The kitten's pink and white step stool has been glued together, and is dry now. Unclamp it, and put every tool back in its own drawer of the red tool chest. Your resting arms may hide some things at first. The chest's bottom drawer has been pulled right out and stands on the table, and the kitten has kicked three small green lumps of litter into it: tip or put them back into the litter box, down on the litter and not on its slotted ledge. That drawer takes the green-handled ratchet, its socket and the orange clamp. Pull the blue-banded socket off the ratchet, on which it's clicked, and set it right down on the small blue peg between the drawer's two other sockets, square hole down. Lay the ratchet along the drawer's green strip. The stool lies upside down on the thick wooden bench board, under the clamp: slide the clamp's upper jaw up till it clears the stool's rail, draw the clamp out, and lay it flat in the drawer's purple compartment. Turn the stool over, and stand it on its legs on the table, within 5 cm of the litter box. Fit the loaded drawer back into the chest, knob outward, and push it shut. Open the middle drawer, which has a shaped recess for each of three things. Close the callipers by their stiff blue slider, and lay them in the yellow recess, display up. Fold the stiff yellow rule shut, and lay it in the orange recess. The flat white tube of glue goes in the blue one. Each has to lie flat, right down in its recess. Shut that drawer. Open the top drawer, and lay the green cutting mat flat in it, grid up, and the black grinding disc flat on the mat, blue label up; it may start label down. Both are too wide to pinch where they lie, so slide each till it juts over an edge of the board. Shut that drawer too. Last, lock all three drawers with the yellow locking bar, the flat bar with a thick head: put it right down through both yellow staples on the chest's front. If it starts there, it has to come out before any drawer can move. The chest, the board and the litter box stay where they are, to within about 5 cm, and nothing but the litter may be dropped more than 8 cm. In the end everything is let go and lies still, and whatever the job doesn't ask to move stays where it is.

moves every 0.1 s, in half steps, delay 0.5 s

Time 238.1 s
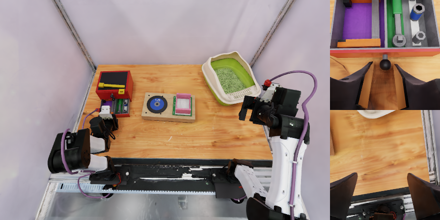C559 R587650333513573567598501481086 L416709359496543590600500504037

L498500500500498500462
L500500500500498500475
L498500500500498500481
L498500500500498500481
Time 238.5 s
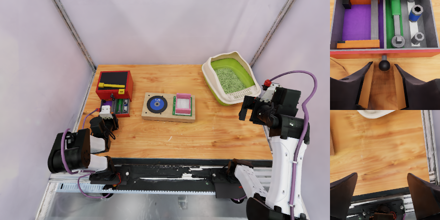C559 R587650333513573567598501481086 L416709359496543590600500504037

L498500500500498500481
L498490500
L498482500
L498482500
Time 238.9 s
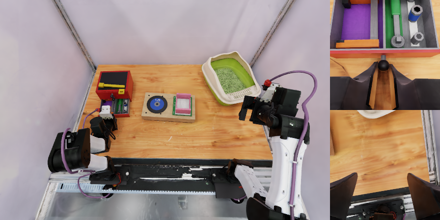C559 R587650333513573567598501481086 L416709359496543590600500504020

L498484502
L497486507
L498486509
L498486509
L498486509
L498486509
L498488511
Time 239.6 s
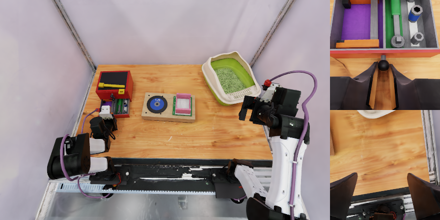C559 R587650333513573567598501481086 L416708358496544590600500505020

L498488511
L498488511
L498488509
L498490509
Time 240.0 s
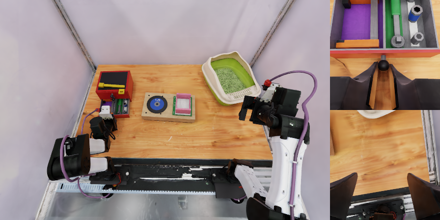C559 R587650333513573567598501481086 L416708357496545589600500505020

L497490507
L497490507
L497490507
L500490508
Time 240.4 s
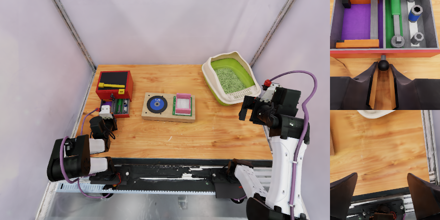C559 R587650333513573567598501481086 L416708358496545589600500505020

L501490508
L501490508
L499492506
L499492504
L499494504
L501494504
L499494504
L498494502
L498496502
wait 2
L499498506
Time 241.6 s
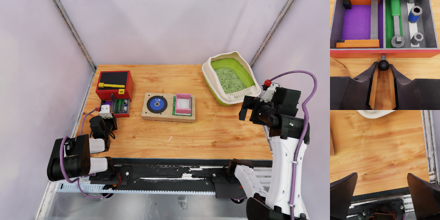C559 R587650333513573567598501481086 L416707358496544590600500505020

L500498512
L501498514
L499500516502500502490
L499502516
L499502514
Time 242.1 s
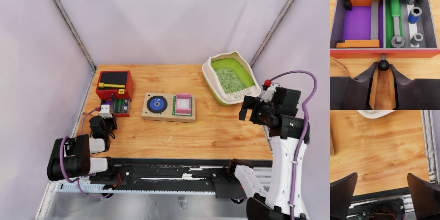C559 R587650333513573567598501481087 L416707359495543590600500505020

L499502514502500502490
L499502514
L500504512
L501502514
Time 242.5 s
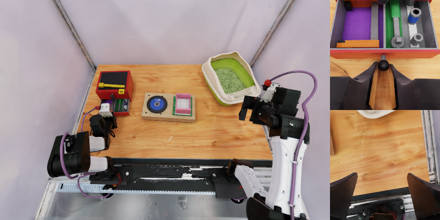C559 R587650333513573567598501481087 L416706361496542591600500505020

L501504514500498502490
L500504512
L501506514500500502490
L500506512
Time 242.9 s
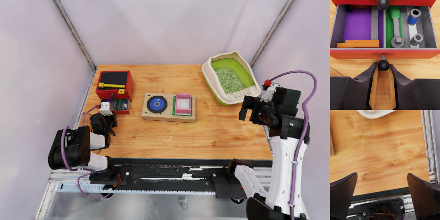C559 R587650333513573567598501481087 L415706364496541591600500505020

L500506512500500502490
L500506512
L500504512
L500506512
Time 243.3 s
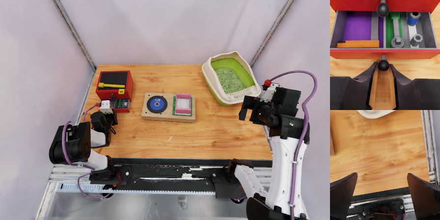C559 R587650333513573567598501481087 L415706367496539592600500505020

L500504512500500502490
L501504516
L501504514
L501504514
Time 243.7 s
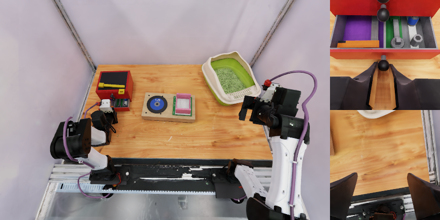C559 R587650333513573567598501481087 L415706369496538592600499505020

L501504514500500502490
L501504514
L501504514502500502490
L503504514
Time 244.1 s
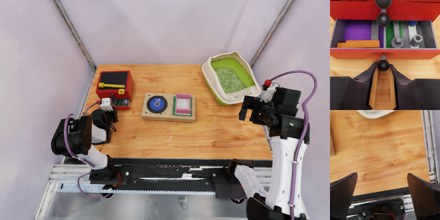C559 R587650333513573567598501481087 L415706372496538593600499505020

L502504512
L503504514
L503504514500498502490
L503504514
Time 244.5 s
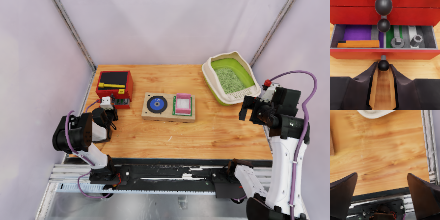C559 R587650333513573567598501481087 L415706375496536593600499505020

L501504514
L501504514500500502490
L501504514
L501504514
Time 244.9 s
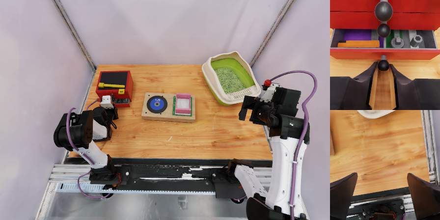C559 R587650333513573567598501481087 L415706377496536593600499505020

L501504514500500502490
L500504512
L501504514502500502490
L501504514
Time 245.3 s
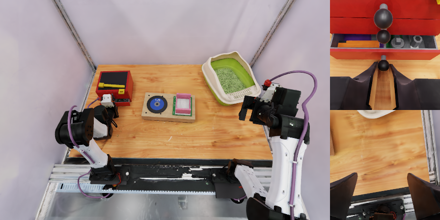C559 R587650333513573567598501481087 L415706380495534594600499505020

L503504514
L503504514
L503504514500500502490
L502504512
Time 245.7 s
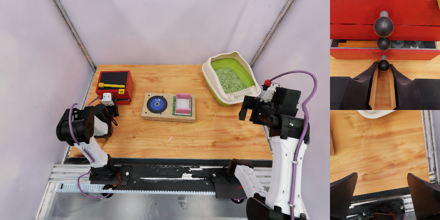C559 R587650333513573567598501481087 L414706382495533594600499505020

L503504514
L503504514500500502490
L503504514
L501504516
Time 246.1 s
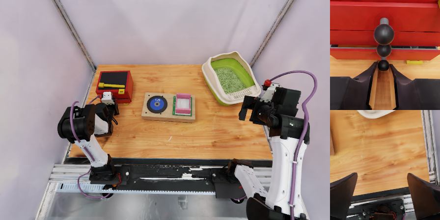C559 R587650333513573567598501481087 L414706385495532595600499505020

L503504516502500502490
L500500500500500500490
L500500500
L501500496
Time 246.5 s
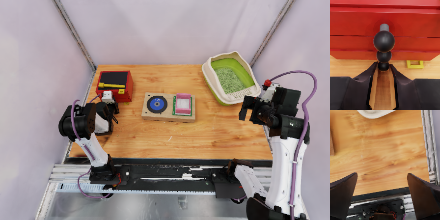C559 R587650333513573567598501481087 L414707387495531595600499505020

hold
R489500506507484497494 L501500496498500500515
R476500513515466493494 L502500498498500500515
R461498521522448490495 L501500484498500500514
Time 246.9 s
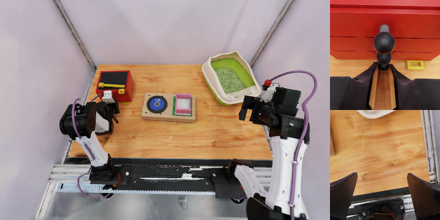C559 R587650333513573567598501481087 L414707387495531595600499505020

R452498527528434487500 L505518460492500500500
R456492528528440487492 L507536438484500499500
R467492529526450487492 L508538425482500499500
R465490529528450487495 L523544427476506502500
R461492532532446484500 L540544431471512506500
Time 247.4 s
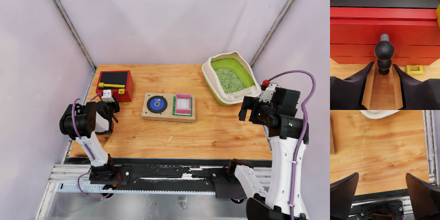C559 R585651334507572569599500490081 L414702390495524597600499505034

R464494527530450484494 L562544440463522509500
R468490524528456487494 L578552441456530512500
R468488524530454486494 L586562439450534513500
R462488525534450484500 L601564440451542511500
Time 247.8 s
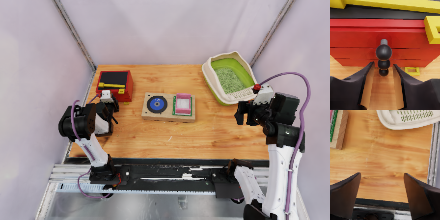C559 R580650336493562578599494514074 L414699386495520598600500505034

R462492523536450483500 L620562443449550510500
R461490521536452483500 L613560442448550514500
R463488521536456483493 L593562440446544516500
R465486521534458484493 L584564436446542518500
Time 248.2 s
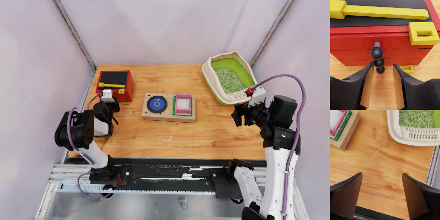C559 R575650338480554582593485533068 L418694384496523597600506503035

R461488521537454481495 L599552431443548523500
R457488522543450480500 L616536423440556527500
R461490518539454482492 L628526421443562531500
R466488514536460485492 L620530414443562533500
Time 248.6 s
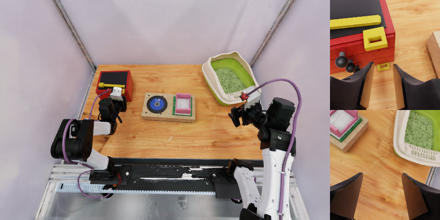C559 R571650340467545583584473548065 L435690383516528595598510481035

R462482515541458482495 L593568411441554533500
R459486518547454479500 L571596410441546531500
R462492515541456480493 L559610414443544531500
R465490511536462483493 L560612416447544530500
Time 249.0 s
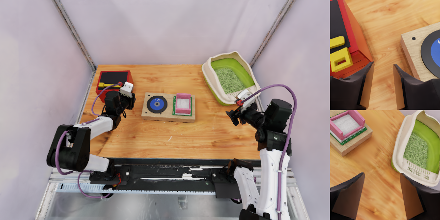C559 R567651343454536582571459558059 L452681383534537587590515459035

R463488511539460482494 L570594418451548530500
R456494512545456481500 L578576418455552529500
R446500516555446478500 L590560416455558531500
R441496519564440474500 L598552413453564533500
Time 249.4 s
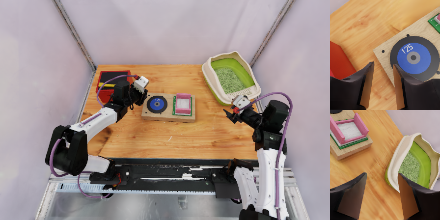C559 R563650345443526578557444560052 L467678380547548574577519439035

R436490518574436472500 L611546406452572535500
R436484516580436471500 L617544397448578538500
R435480512586436472500 L618544390447582541500
R434478508588436471500 L611546384447584542500
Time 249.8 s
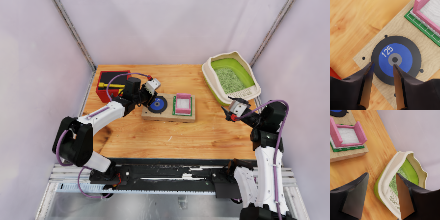C559 R560649348433518572541428556046 L481679377557556560562519424035

R442480503583444476500 L582552383447574541500
R449482497576450480500 L553558382448566540500
R463478489556466485500 L504568389452546537500
R477482484537478491500 L473570401456530535500
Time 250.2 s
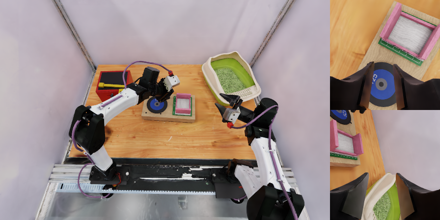C559 R552650354415506552515408536046 L509672376569564534528520406035

R485484483521486494500 L453570409459518530500
R490490488512490498500 L455562421462514525500
R492496489504492499500 L462556430466512523500
R492498491502494500500 L465554431468512522500
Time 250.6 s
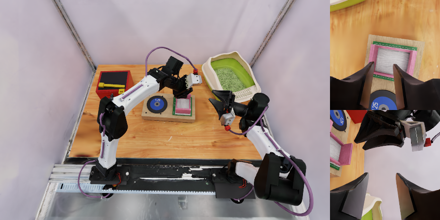C559 R547651357407501536503401512046 L525669373570570514503517402035

R493502495 L466552437469508520500
R495504497 L467546445473506519500
R498504498 L471538455477504517500
L473532462481502516500
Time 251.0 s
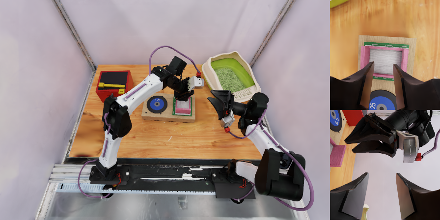C559 R546649355405500532500400501046 L523672370567574508498513401035

L478526470484500513500
L482520479490500510500
L490512488493500507500
L495502497
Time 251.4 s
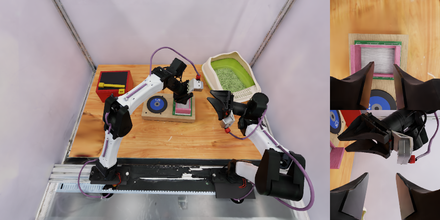C559 R545649354405500530500400501046 L521675365565576500494506400035

L500496502
L503492506
L505488507
L506488509506498497500
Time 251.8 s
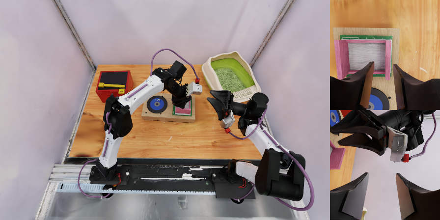C559 R545649354405500530500400502046 L518678361560580494493498400035

L506488509506498497500
L506488509506498497500
L504488509506500497500
L504490509
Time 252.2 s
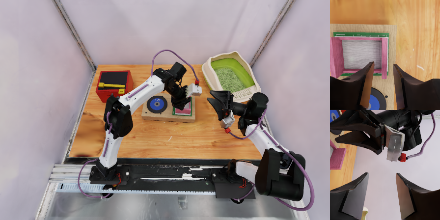C559 R545649354405500530500400503046 L518679360559580493493496400035

L503492507
L501496506
L499498504
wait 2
L501516496
L505532493
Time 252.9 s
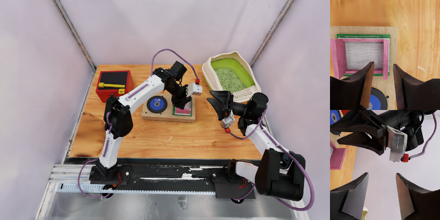C559 R545649354405500530500400503046 L519678361560580494493498400035

L504544489
L501542484
L498530488
L499520494
L495518495
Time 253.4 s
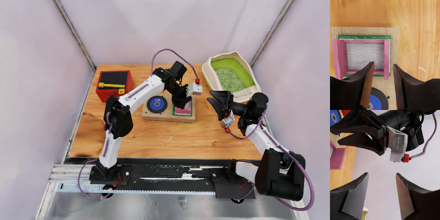C559 R545649354405500530500400503046 L520680362561579495493499400035

L493518493500498500500
L492518491
L492518491
L492512491
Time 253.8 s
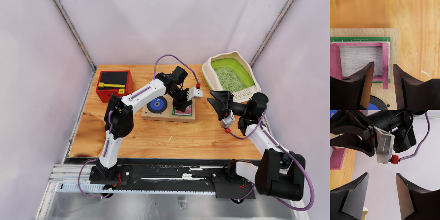C559 R545649354405500530500400503046 L520685361560580494492499400035

L492506491
L490504490
L490502490
L490500488
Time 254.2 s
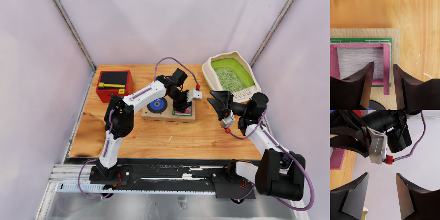C559 R545649354405500530500400503046 L520689361560579494492499400035

L490498488
L490498488
L490496490
L495494493
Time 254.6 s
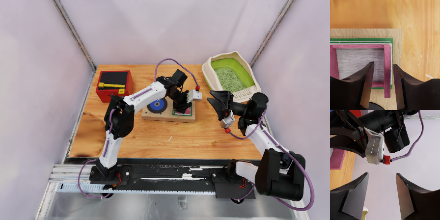C559 R545649354405500530500400503046 L521690361561579495492500400035

L497494496
hold
hold
L500506498
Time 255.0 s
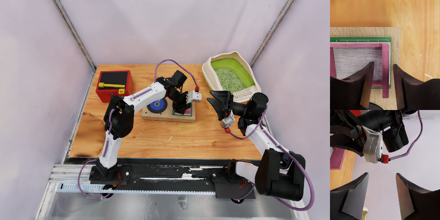C559 R545649354405500530500400503046 L520690360560580494492499400035

L500504500
L500504500
hold
hold
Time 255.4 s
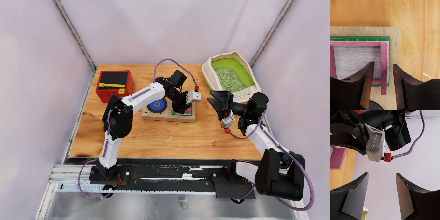C559 R545649354405500530500400503046 L520689360561579495493499400035

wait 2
L500502500500502500465
L500502500500502500465
L500502500500502500478
L498504498498500500491
L498504498498500500490
L498504498498500500490
L498474498
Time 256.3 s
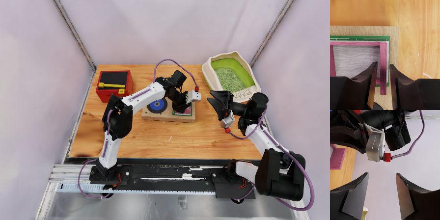C559 R545649354405500530500400503046 L520689360561579495493500400010

L498444498
L470412481498512502490
L448390471500524500490
L431398458500532498490
L425396449499536496490
L445410466502526491490
L470428479504518487490
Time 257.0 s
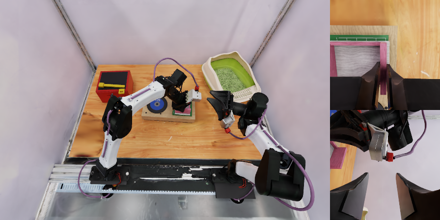C559 R545649354405500530500400503046 L519684359560580494492498400010

R485530505 L490450488504512487490
R471562507 L499464494502508487490
R454604515 L502466500502504489490
R451634521496504501500 L502466502504504487490
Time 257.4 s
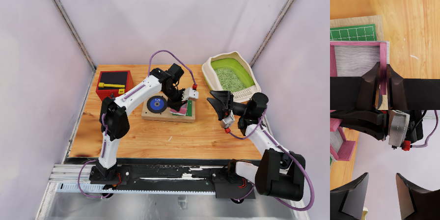C559 R545649354405500530500400503046 L510675354555582485479496402010

R456618525502508500500 L503468504504502489490
R464592523510510498500 L503474504504502491490
R483542517516510499500 L503480504503500493490
R496512513516510499500 L504490501
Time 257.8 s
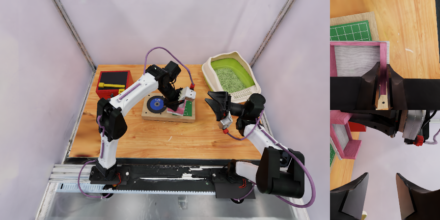C559 R540656354404501526500400503046 L508672352555582482475495403010

R505494507514508499500
R505496503508506500500
R504504501
R504508499
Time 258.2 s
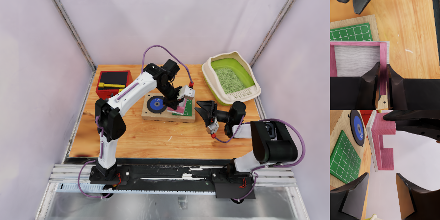C559 R533675356403503526500400509046 L508669352558579483474498403010

R504512499
R502510500
R502506502
R500504502
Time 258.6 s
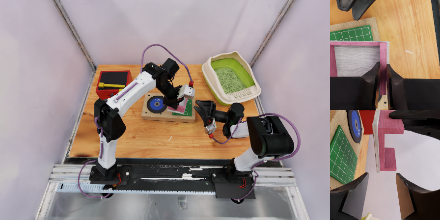C559 R533673357404500528500400501046 L509668352559579483474498403010

hold
hold
hold
hold
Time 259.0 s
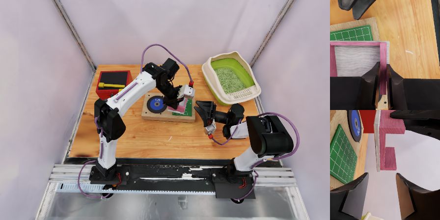C559 R533674357404501530500400501046 L509668352559579483474498403010

hold
hold
hold
hold
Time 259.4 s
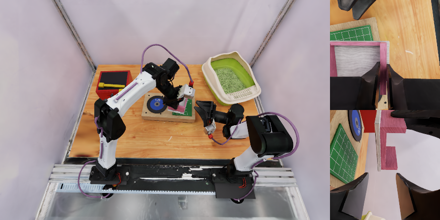C559 R533674357405501530500400502046 L509668352559579483474498403010

hold
hold
L498504500
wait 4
R485500505
R469500510
R456500516498502500500
R454498525
R471494528502508500500
R475492531502510500500
R479492530502510500500
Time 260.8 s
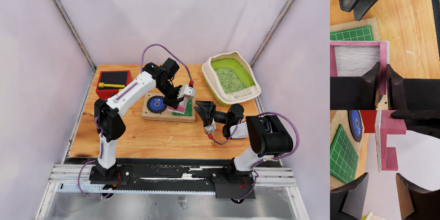C559 R531674357404501529500400503046 L509668352559579483474499403010

R475492529502508500500
R482490526504506501500
R486492523504506501500
R488490523504504501500
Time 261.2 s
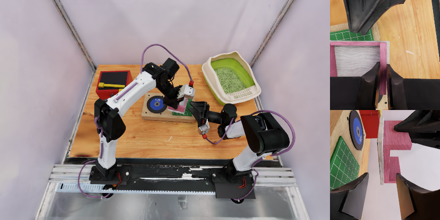C559 R525675358404502529500400505046 L509668352559579483474499403010

R484484521506504501500
R482478522507502503500
R481482520506504501500
R485486519
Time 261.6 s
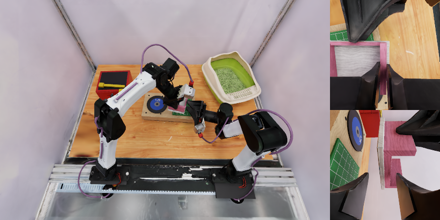C559 R521677359405503531499400506046 L509668352559579483474499403010

R491486516
R497486517
R499486514506502501460
R498486513506502501460
